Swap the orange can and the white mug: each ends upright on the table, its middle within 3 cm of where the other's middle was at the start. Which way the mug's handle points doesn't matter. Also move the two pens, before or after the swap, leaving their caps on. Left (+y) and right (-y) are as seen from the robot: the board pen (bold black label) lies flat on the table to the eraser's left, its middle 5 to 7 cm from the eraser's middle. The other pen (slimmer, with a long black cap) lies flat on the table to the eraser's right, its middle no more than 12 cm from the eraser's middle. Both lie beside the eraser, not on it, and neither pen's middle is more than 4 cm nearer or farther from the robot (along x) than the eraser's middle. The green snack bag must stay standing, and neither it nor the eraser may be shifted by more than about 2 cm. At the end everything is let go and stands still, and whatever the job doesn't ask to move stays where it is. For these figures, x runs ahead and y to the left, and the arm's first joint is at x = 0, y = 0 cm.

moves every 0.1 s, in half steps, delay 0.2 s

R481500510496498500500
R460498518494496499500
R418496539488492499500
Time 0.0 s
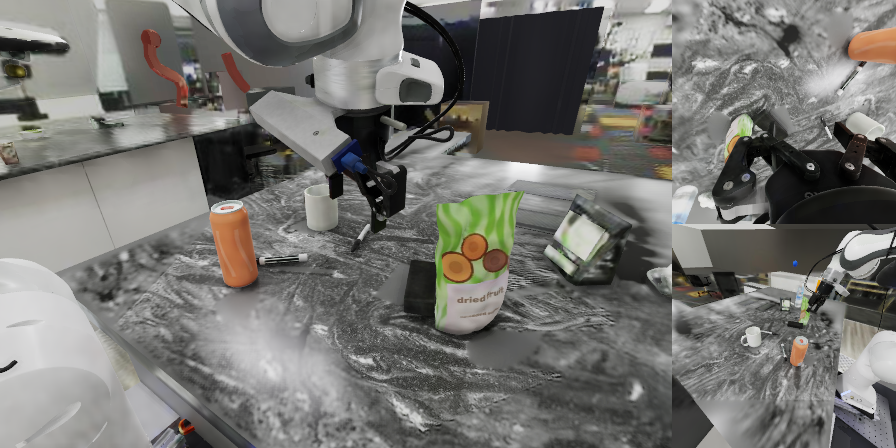C526 R505552357498596529440476576087e405480271

R383494555482488500500
R354490566478488498500
R341488570477486496500
R335490570477486496500
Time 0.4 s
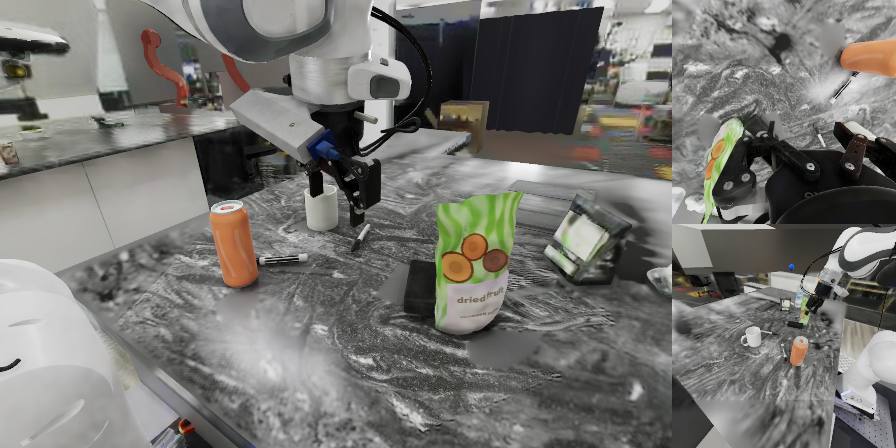C526 R493552364497598522435482574087e403481271

R334490568477486496500
R342492563477488496500
R350490562477488496500
R377488554480492498500
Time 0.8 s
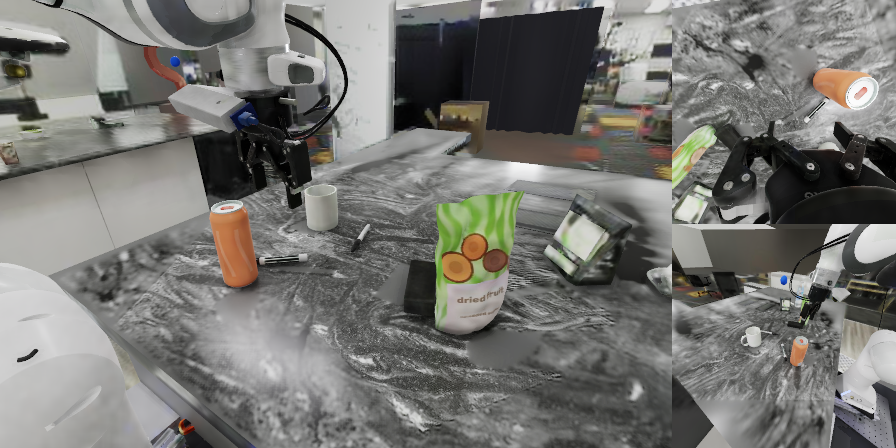C526 R468551376499599510428492569087e401482269

R402486545482494500500
R443488530488498503500
R470490519492500505500
R487492509494502505500
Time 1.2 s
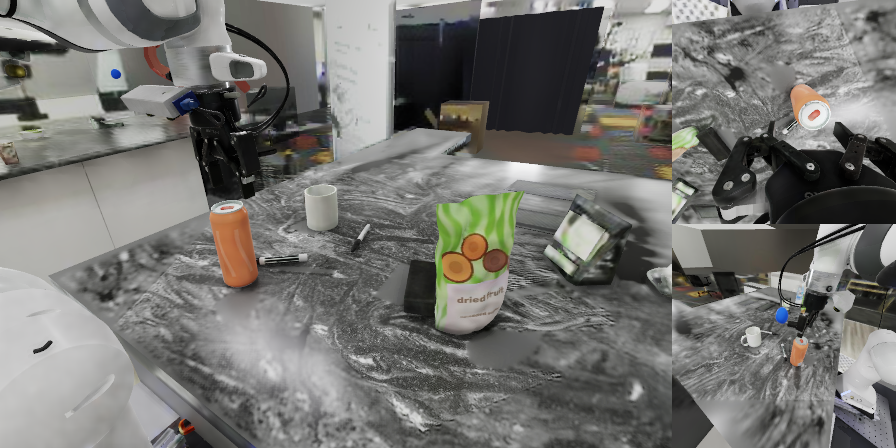C526 R452551382502600502425500566087e401482270

R490492505494502505500
R490492503496504504500
R490492503496504504500
R492492505
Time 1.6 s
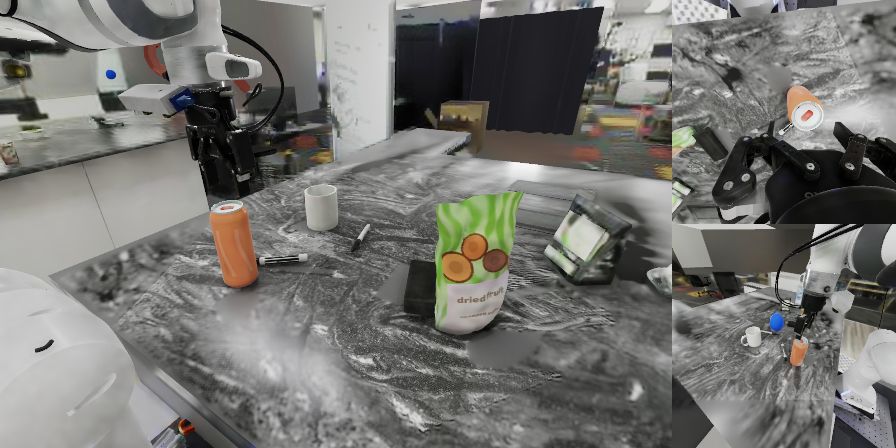C526 R452551383501600501425500566087e402481272

R494494505
R496498502
hold
hold
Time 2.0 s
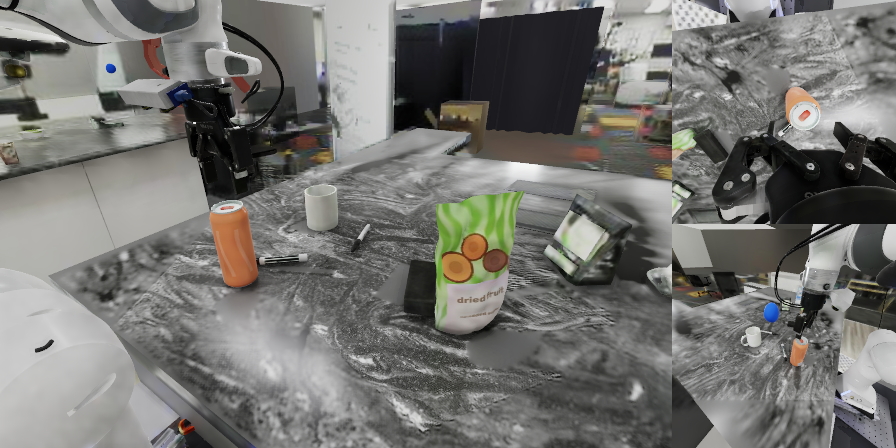C526 R451549384500600500425500567087e402481272

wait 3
R494522501
R490542503
R492574503
R496600504
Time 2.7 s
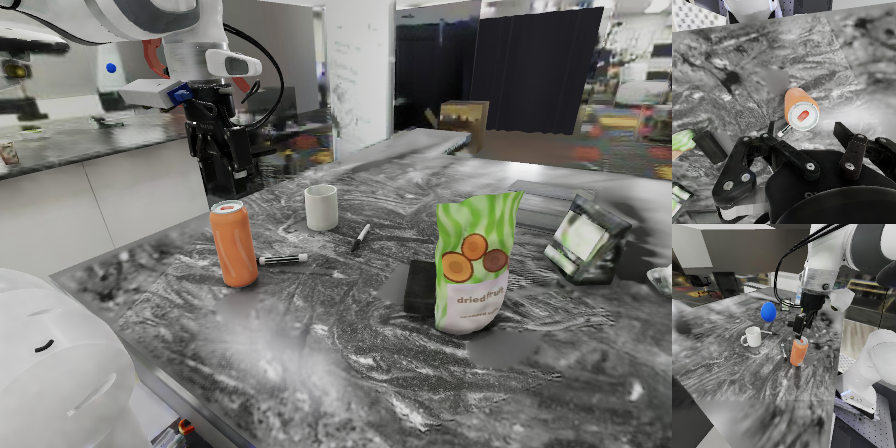C526 R450551383499600499426500567087e403480273

R503596506
R506584503
R507552505
R507530507506500497500
